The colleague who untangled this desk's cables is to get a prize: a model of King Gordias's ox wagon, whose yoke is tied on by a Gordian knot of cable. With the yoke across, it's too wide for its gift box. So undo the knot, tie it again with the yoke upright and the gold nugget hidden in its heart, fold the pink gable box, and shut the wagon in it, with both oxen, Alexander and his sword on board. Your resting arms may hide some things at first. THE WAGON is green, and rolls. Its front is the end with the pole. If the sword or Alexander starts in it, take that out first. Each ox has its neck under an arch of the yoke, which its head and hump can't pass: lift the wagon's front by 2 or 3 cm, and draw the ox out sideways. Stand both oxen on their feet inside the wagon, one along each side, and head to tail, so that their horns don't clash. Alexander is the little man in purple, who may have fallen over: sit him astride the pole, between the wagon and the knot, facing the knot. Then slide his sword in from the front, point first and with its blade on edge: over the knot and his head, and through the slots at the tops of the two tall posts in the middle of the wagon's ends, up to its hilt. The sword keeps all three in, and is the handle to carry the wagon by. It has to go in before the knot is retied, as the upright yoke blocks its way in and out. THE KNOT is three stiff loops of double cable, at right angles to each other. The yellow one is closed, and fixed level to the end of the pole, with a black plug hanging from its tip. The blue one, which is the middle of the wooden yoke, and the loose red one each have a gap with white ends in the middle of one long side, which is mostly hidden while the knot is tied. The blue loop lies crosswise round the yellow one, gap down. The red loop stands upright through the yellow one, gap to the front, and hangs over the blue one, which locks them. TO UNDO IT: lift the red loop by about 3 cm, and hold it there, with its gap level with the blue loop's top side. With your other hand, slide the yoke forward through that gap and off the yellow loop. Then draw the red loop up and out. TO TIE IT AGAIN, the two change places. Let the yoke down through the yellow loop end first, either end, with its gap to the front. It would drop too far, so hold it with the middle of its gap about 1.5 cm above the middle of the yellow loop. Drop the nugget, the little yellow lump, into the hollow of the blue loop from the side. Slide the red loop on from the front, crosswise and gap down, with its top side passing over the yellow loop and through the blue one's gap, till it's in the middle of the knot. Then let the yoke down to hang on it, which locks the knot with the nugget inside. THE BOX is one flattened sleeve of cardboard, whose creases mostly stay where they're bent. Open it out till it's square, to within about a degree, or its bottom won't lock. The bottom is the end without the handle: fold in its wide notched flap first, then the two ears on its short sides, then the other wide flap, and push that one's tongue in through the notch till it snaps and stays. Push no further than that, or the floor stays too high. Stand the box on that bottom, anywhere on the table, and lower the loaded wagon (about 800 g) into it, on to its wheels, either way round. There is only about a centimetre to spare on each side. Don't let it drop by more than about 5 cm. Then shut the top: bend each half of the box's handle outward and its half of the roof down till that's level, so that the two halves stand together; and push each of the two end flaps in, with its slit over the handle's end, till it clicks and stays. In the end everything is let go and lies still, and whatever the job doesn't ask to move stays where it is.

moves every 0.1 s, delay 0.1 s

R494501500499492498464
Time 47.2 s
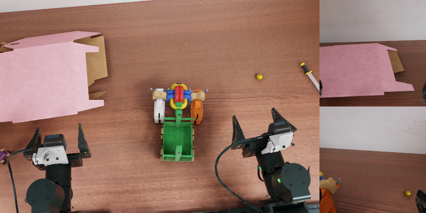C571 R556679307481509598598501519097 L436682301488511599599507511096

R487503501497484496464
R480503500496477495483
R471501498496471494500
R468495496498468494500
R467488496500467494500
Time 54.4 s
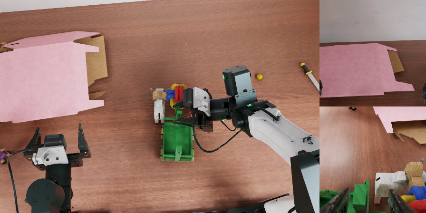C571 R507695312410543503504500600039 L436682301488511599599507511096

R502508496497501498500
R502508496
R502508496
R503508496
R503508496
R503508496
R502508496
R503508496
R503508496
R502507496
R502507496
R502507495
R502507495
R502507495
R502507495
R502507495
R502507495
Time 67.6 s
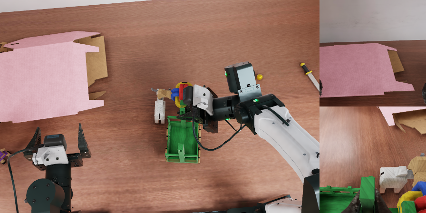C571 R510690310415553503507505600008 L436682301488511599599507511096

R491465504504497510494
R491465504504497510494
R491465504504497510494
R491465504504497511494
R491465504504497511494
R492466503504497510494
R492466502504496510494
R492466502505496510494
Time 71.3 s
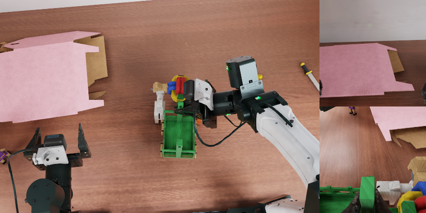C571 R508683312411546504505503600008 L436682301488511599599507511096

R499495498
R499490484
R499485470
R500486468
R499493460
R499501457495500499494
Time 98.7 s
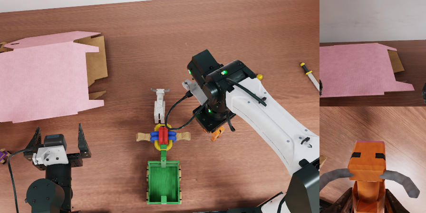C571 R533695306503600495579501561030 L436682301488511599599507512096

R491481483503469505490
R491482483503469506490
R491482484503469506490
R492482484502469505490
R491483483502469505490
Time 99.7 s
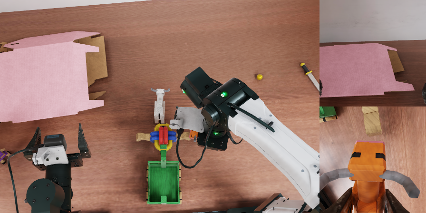C571 R530691295503600497519502598030 L436682301488511599599507512096

R494485482502469505490
R494485482502469505490
R495485482501469505490
R495486482501470506490
R495486482501470506490
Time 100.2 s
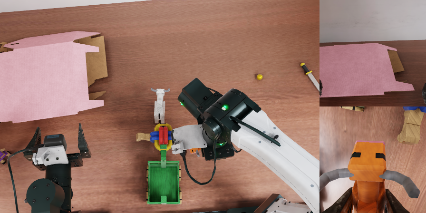C571 R530688289503600498479502598030 L436682301488511599599507512096

R496487482501469506490
R496487482501469506490
R497487482501469505490
R497487481501469505490
R497488482501469506490
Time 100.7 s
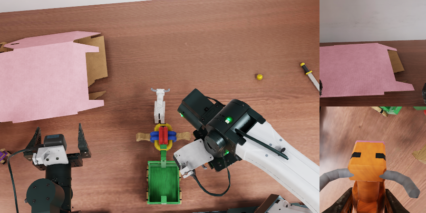C571 R530687284502600499449502586030 L436682301488511599599507512096

R497488482501469506490
R493487483501469506490
R489486484502469506490
R486488486501470506490
R485489486500470505490
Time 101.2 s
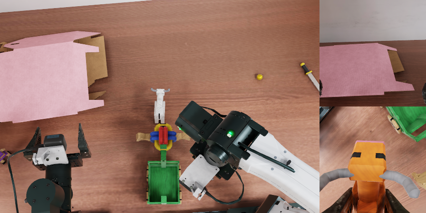C571 R528686278501600501419501558030 L436682301488511599599507512096

R483488486500470505490
R482487486500470505490
R481486487500471506490
R479485488501471506490
R479483489500474507490
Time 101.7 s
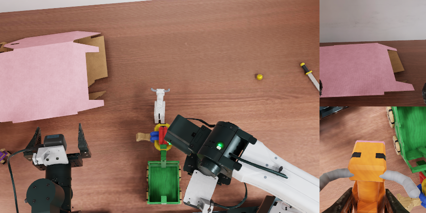C571 R524686273502600500403502526030 L436682301488511599599507512096

R481482490500478507490
R483482491500483507490
R486483493500488507490
R487484494499490507490
R487484494499490507490
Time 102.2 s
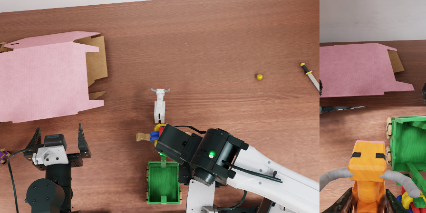C571 R521685271501600500400501507030 L436682301488511599599507512096

R489486496500492507490
R492488498500495506490
R494489499500498506490
R493489499500499506490
R494489499500499506490
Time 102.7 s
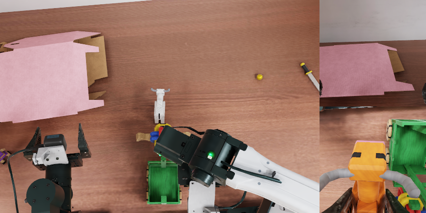C571 R520685271501600500400501502030 L436682301488511599599507512096

R494489498500499506490
R494489498500499506490
R494489498500499506490
R494489498500499505490
R494489498499499505490
R494489499500499506490
R493489499500499506490
R494489499500499506490
R494489499500499506490
R494489499500499506490
R494489498500499506490
R482488499501500507490
R470488500501500509490
R473490500501500507490
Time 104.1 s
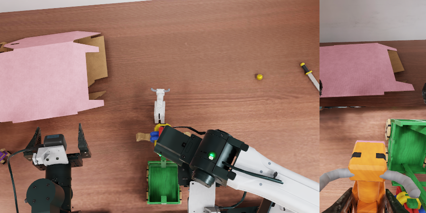C571 R518684271498600502400498500030 L436682301488511599599507512096

R474496498500501505490
R475499497499501504490
R477498498499502504490
R480498498499502504490
R480497498499501504490
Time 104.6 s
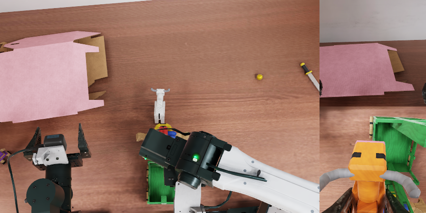C571 R511685271497600502400497500030 L436682301488511599599507512096

R479497498499501504490
R480497498499501504490
R484496498499501504490
R490496497499501503490
R494498497499501502490
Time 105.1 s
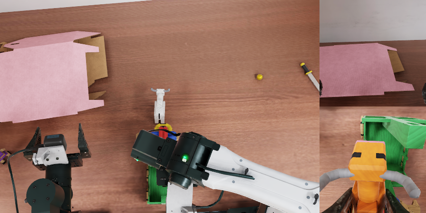C571 R508687272496600502400496500030 L436682301488511599599507512096

R496500496498500501490
R497501496
R497501496
R497501496
R497501496
R497501496
R498501496
R498501496
R499501497
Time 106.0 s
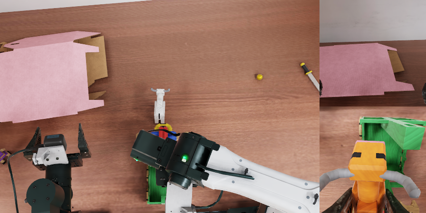C571 R507687271495600502400495500030 L436682301488511599599507512096

R499501498
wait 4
R501508498499501499490
R502516498
R504521498499501496490
R504522497500501493490
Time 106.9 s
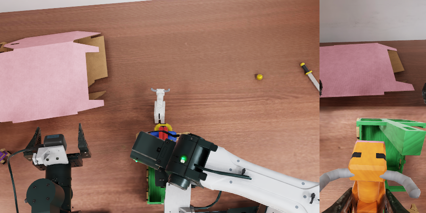C571 R507691271496600501400496501030 L436682301488511599599507512096

R503520498500501492490
R503518500501501492490
R504512503502501494490
R505510503502501496490
R506509504503501497490
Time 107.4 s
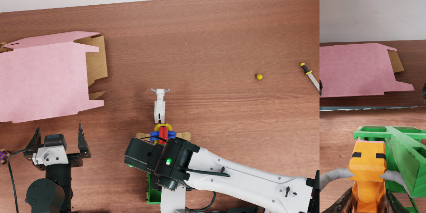C571 R506697269502600498400502501030 L436682301488511599599507512096

R506511503503501497490
R506511503502501497490
R506509503502501497490
R505503504502500498490
R503499505
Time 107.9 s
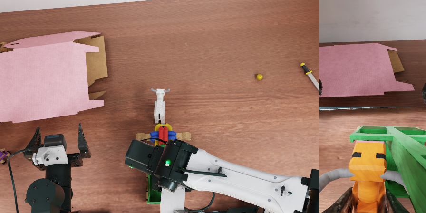C571 R506700269502600499400502501030 L436682301488511599599507512096

R503499505
R502499505
R502499505
R502499505
R502499505
R502499505
R502499505
R502499505
R502499505
R502499505
R502499505
R501499504
R501499504
R501499504
R501499504
R501499503
R501499503
R501499503
R500499502
R500499502
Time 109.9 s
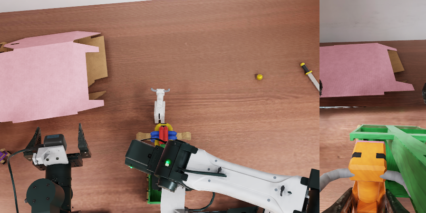C571 R506700270502600500400502501030 L436682301488511599599507512096

R500499502
R500499502
R501499502
R500499502
hold
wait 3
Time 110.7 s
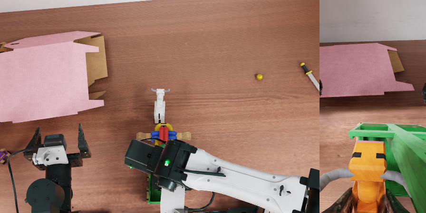C571 R506700270503600501400503501030 L436682301488511599599507512096

hold
hold
hold
R500500499
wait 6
R500500499500500500514
R500500499500500500510
R500500499500500500508
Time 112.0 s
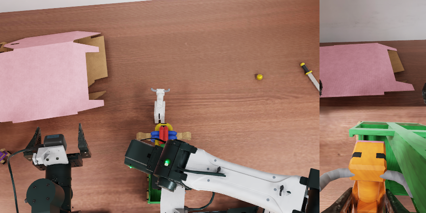C571 R506700271503600502400503501035 L436682301488511599599507512096

R498500498
R498500497
R498500497
R497484498499500502500
R496468498499500503500
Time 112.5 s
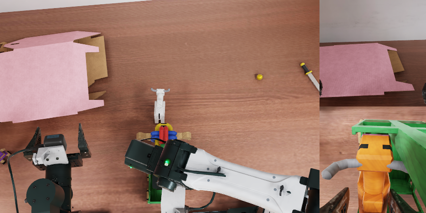C571 R507699271505600502400505501039 L436682301488511599599507512096

R492459500500500505500
R491458500500500507500
R502461501500505506540
R511463503500509507540
R505470507501517508536
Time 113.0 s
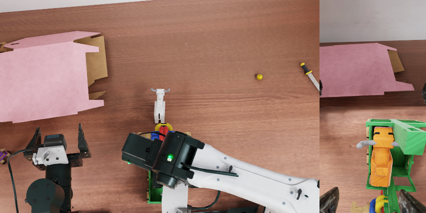C571 R509686271506600502400506502070 L436682301488511599599507512096

R495476509501522509518
R488482510501525509508
R488483510500527508500
R488483510499528508500
R488484511499529508500
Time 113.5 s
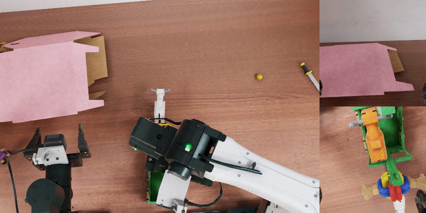C571 R508676276497600506405496531096 L436682301488511599599507512096

R489486511498529508500
R489486511498529509500
R489486511497529509500
R489486510497529509500
R489490510496529507500
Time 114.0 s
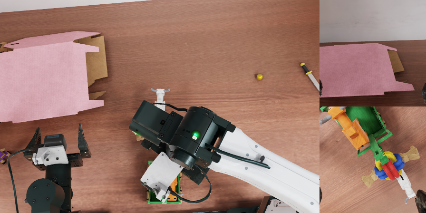C571 R506670282491599509420488559096 L436682301488511599599507512096

R489494510494529506500
R488499511493529505500
R488502511493529504500
R488502511493529504500
R489502511493529504500
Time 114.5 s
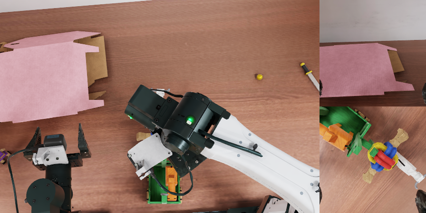C571 R503670288492599510448488585096 L436682301488511599599507512096

R489502511493530505500
R489503511493529505500
R489503511493529505500
R489503511493529505500
R489504511493529505500
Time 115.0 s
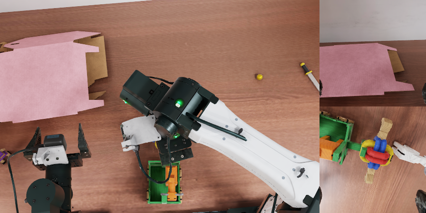C571 R501671294494599508478490597096 L436682301488511599599507512096

R489504512493530505500
R489504512493530504500
R489505512493530504500
R490505512493529505500
R491506512493529505500
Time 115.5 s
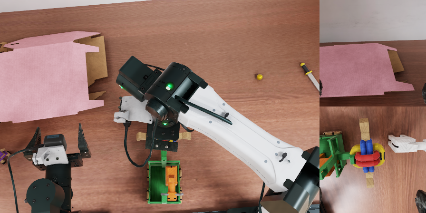C571 R500673300496600506513495599096 L436682301488511599599507512096

R491505513494529505500
R490506513494530504500
R490507513494530504500
R491507513494530504500
R492507513494530504500
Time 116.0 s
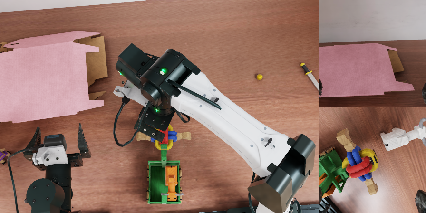C571 R498677307497600504550499587096 L436682301488511599599507512096

R492507514494530504500
R492508514494529504500
R493509514494529504500
R493509513495529504500
R493509514495530504500
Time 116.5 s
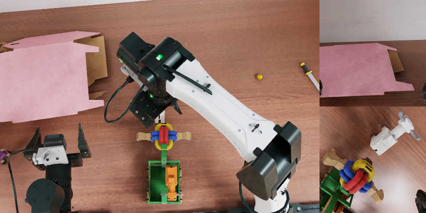C571 R498680313497600501575501566096 L436682301488511599599507512096

R493509514495530503500
R494510515495530503500
R495511514495530503500
R495511515495530503500
R495510515495530503500
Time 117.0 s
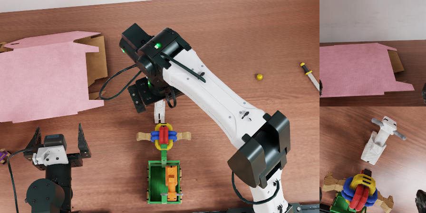C571 R498684319498600499594502533096 L436682301488511599599507512096

R495510514495529503500
R495508509496522503500
R495509506497516504500
R494509504498512504500
R495511502497510503500
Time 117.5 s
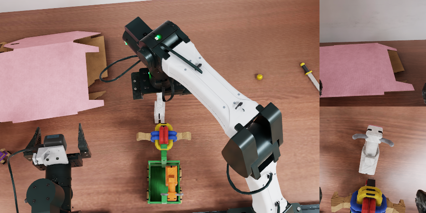C571 R499686323498600498600503509096 L436682301488511599599507512096

R496514501496509502500
R497514500496507502500
R497517500496507502500
R498518500495507501500
R498517499495507501500
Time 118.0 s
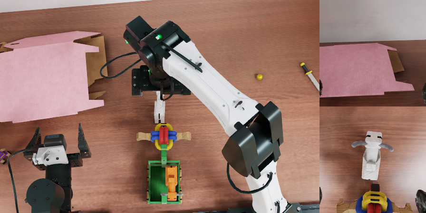C571 R498688325496600498600504501096 L436682301488511599599507512096

R498515499496505501500
R497512498496504502500
R498511497496502502500
R497510497496502502500
R498510497497502502500
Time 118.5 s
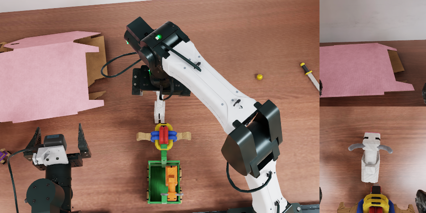C571 R499689325497600498600503497096 L436682301488511599599507512096

R497509498497502502500
R498509497497502502500
R497507497497501502500
R497507497497501502500
R497506498497501502500
R497506498497501502500
R497506498497501502500
R497506498497501502500
R497506498497501502500
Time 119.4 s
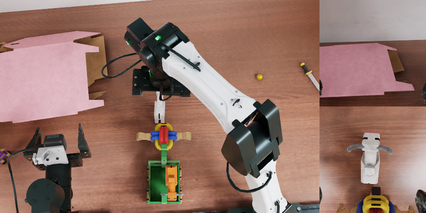C571 R499690325497600497600503497096 L436682301488511599599507512096

R497506498497501502500
R498506498
R499505499
R500504499
R500504499
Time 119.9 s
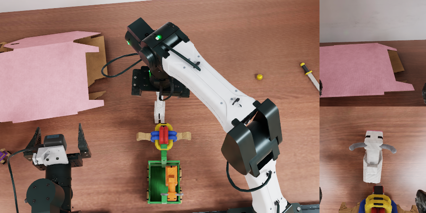C571 R498691324495600495600505496096 L436682301488511599599507512096

R500504499
R500504500
R500504500
R500504500
R500504500
R500504500
R500504499
R500504500
R500503499
R500503499
R500502500
R500502499
R500502499
R500502500
R500502499
R500502500
R500502499
R500502499
R500502500
R500508499498501498460
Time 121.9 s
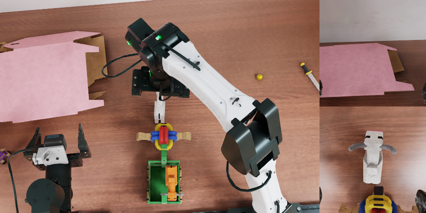C571 R498691324494600495600505496096 L436682301488511599599507512096

R500515499496502496460
R499519499495502495478
R498518500495502495495
R497515500498501498500
R495512501
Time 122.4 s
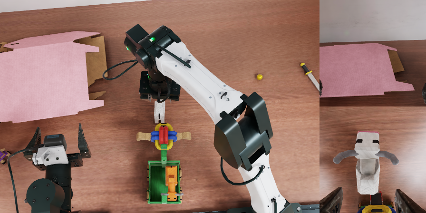C571 R498699324500599488600499494053 L436682301488511599599507512096

R497511499
R499508496
R499506496
R498505497
R499506496
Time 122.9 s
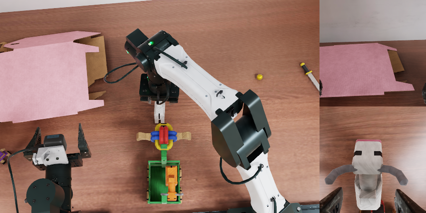C571 R498705324500599488600499493053 L436682301488511599599507512096

R499505497
R498504497
R498504497
R498502497
R499500496
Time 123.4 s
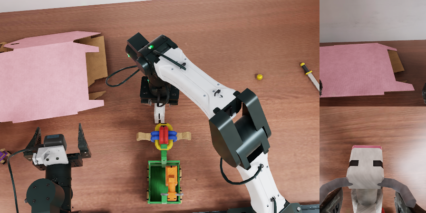C571 R498709324500599488600499493053 L436682301488511599599507512096

R498498497
R498497497
R498496498
R498496498
R498495498
R498495498
R498495499
R498495499
R498495499
R498495499
R498495499
R498495499
R498495499
R498495499
R498495499
R498495499
R498495499
R498495499
R498495499
R498496499
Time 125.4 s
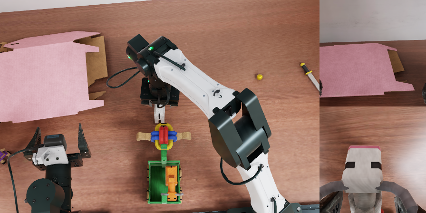C571 R498709323500599488600499493053 L436682301488511599599507512096

R499497499
hold
hold
hold
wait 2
R500500500500500500460
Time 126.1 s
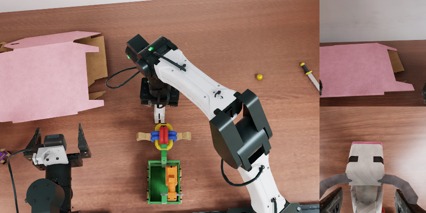C571 R498708323500599488600499493053 L436682301488511599599507512096

R500500500500500500460
R500500500500500500470
R500500500500500500472
R500500500500500500472
R500500500500500500472
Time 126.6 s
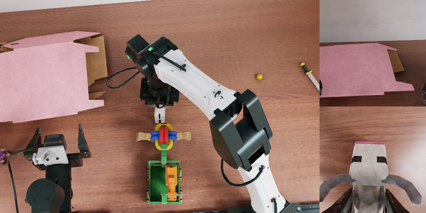C571 R498708323500599488600499493029 L436682301488511599599507512096

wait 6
R498476500501500501490
R496452500502501502490
R485431503510501509490
R475423508518500516490
R477425499518500518490
R480430493516500517490
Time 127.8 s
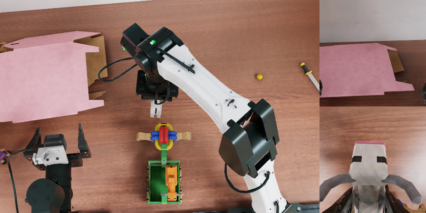C571 R495690322493600496600507494029 L436682301488511599599507512096

R483433491515501517490
R485436488514501517490
R487435486514501518490
R491434482513500518490
R490456473507500511490
